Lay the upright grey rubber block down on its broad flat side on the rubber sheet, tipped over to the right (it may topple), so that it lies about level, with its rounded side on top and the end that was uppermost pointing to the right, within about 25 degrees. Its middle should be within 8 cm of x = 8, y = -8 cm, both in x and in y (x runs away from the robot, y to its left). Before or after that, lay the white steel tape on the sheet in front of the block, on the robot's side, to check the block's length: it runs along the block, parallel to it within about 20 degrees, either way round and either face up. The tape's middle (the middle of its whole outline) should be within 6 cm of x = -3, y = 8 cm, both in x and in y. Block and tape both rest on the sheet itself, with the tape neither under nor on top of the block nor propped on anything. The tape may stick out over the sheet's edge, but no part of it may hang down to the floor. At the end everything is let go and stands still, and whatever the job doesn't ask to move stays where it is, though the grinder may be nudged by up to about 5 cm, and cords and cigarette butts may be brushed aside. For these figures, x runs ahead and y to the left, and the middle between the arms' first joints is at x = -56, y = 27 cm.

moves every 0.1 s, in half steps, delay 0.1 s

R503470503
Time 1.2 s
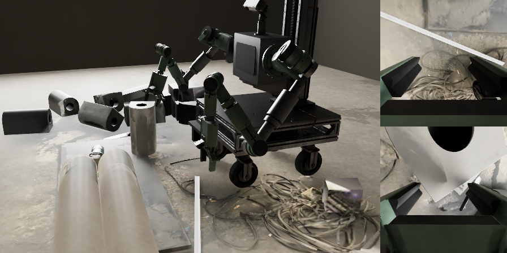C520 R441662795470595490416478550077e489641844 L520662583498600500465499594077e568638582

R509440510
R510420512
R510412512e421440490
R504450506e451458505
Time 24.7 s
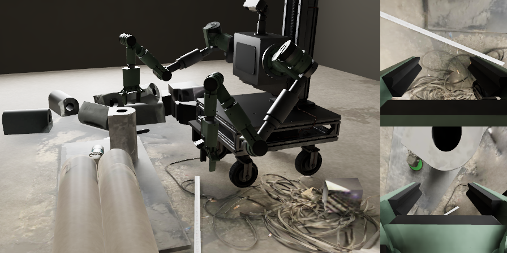C520 R423642733497600497569504572077e466609775 L520661583498600500465500594077e568638582

hold
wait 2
R497500501e498498499
R495498502500492500500e496498505
R492496505501482503500e491496512
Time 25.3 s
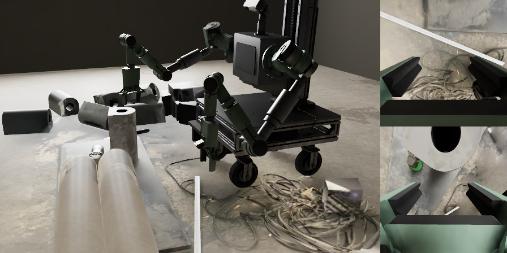C520 R423642733497600497569504572077e466609775 L520661583498600500465500594077e568638582

R488496508500474504500e487496519
R485496512500468504500e482496525
R482494515500462504500e478492530
R480494518501456503500e477490534
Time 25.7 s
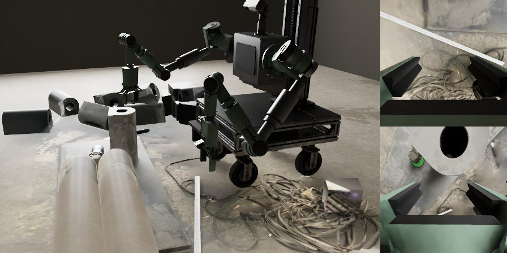C520 R421642735496600497551505586077e463609779 L520661583498600500465500594077e568638582

R479494522501452503500e475490538
R480494525500448504500e476490542
R481496527503446503500e474490546
R484498530504444501500e474486548
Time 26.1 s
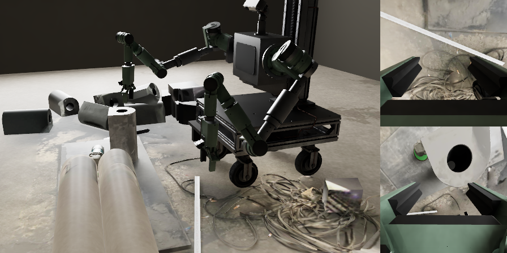C520 R417640739495600495514505599077e458607788 L520661583498600500465500594077e568638582

R486496533504442501500e475486550
R487498536504442501500e476486553
R491500537503444499500e481488553
R494502540503446499500e482488553
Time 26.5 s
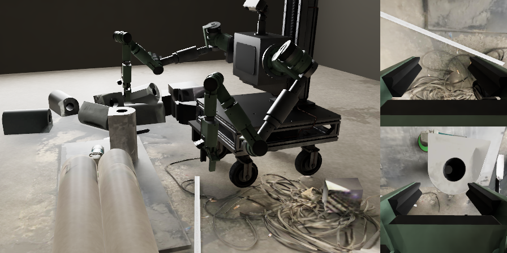C520 R414640746496600496468503595077e453604798 L520661583498600500465500594077e568638582

R495502541503448499500e482486553
R496502539501450496500e486486550
R499502538501454496500e487486546
R501502537501460496500e490486543
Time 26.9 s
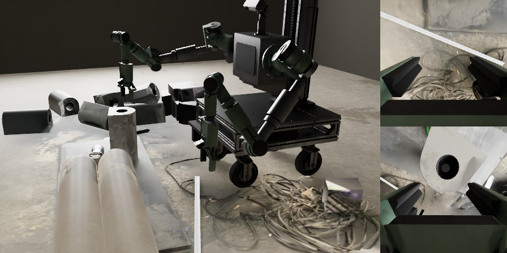C520 R414641755499600496434502575077e449601809 L520661583498600500465500594077e568638582

R502502530500464496500e492488538
R501502526500470496500e494490532
R502502522499478497500e497492526
R502500518499484497500e497494520
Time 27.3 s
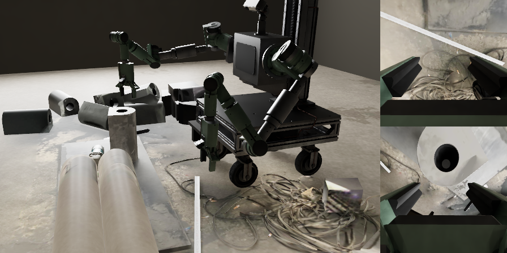C520 R414641761503600497417504555077e448598816 L520661583498600500465500594077e568638582

R500500511501490498500e498496510
Re499498504
hold
hold
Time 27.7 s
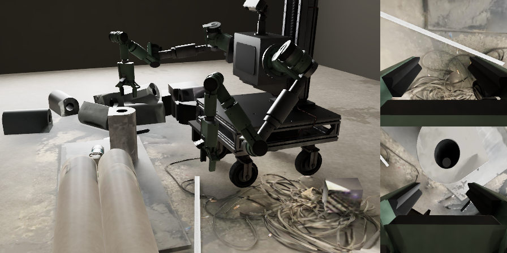C520 R414641763504600497413505550077e447598819 L520661583498600500465500594077e568638582

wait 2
R502510505
R504520512
R505524515500498500500
R505524515e515530506
